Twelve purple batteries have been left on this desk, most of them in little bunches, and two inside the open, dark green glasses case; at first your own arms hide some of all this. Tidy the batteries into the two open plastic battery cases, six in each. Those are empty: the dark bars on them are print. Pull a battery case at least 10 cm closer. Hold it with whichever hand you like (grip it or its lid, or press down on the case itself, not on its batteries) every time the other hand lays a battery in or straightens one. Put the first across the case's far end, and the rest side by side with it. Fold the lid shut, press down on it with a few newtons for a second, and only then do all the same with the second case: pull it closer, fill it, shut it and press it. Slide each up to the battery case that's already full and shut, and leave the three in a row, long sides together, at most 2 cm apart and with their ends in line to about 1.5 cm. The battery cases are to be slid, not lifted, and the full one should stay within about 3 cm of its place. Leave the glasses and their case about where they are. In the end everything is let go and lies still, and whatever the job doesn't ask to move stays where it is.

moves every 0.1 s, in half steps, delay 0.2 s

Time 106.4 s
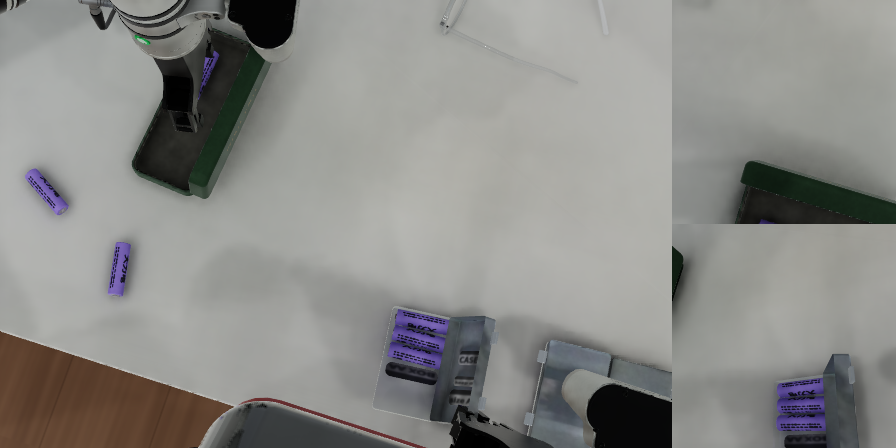C577 R523741262465583543586547481009e578667179 L465730334502600504488504401058e422633300

L477500533503520501500
L493500517502510499500
L494500515501508497500
L493500517502512499500
L488500516500510500500
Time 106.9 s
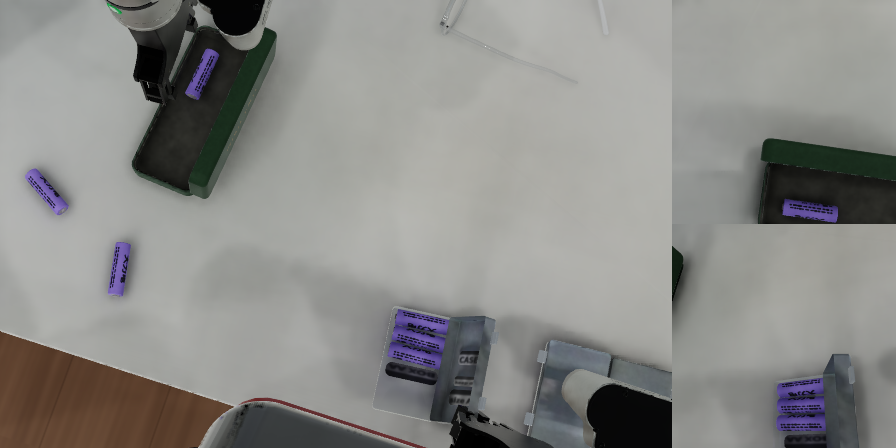C577 R523741262465583543586547481009e578667179 L461730340502600506472506404058e422633300

L494500513500508500500
L497500509500506500500
L499500509500508500500
L497500509502508499500
L497500509502506499500
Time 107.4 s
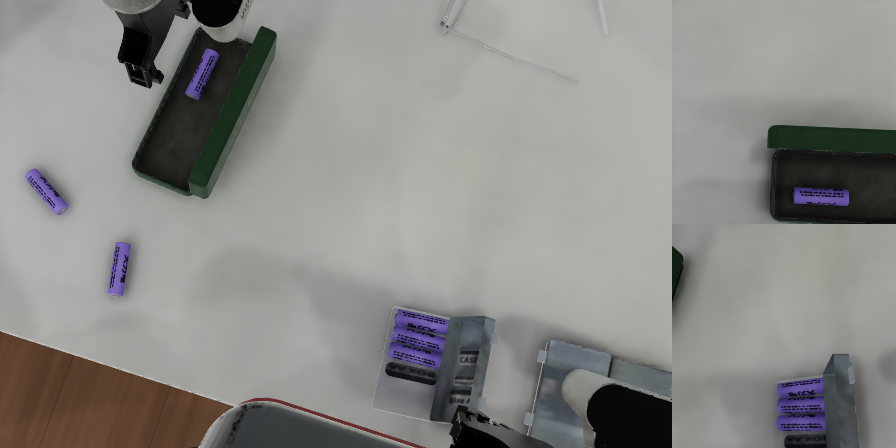C577 R523741262465583543586547481009e578667179 L458730344502600506464506407058e423633300

L496500508
L497498503
hold
hold
hold
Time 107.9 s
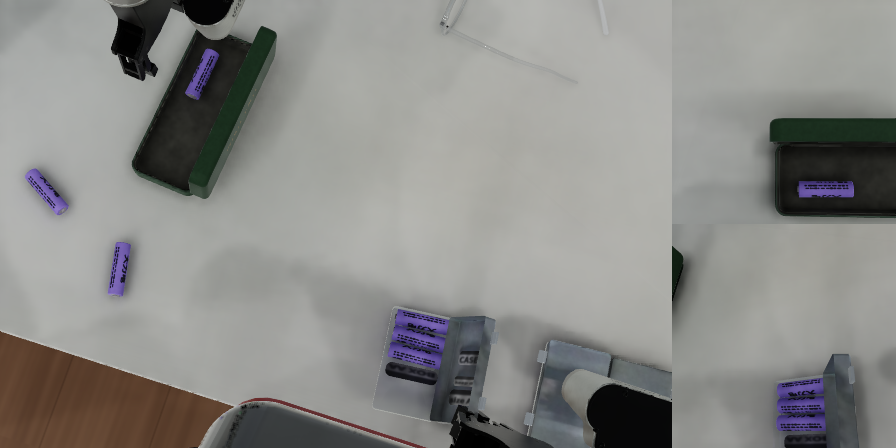C577 R523741262465583543586547481009e578667179 L457730345502600507461507408058e424633300

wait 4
L510526499
L520552496
L526568489
L527570491
L518546492
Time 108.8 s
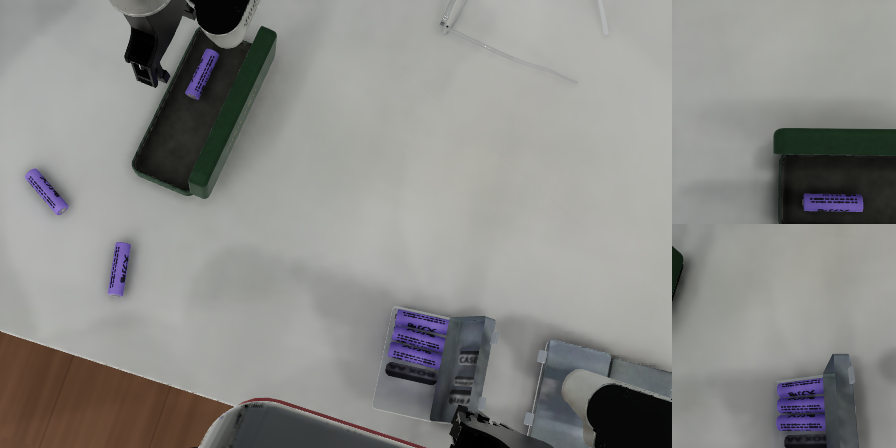C577 R523741262465583543586547481009e578667179 L460737345503600507461507408058e427636300

L513534496
L507536502
L508536498
L508528498
L506514500499502498483
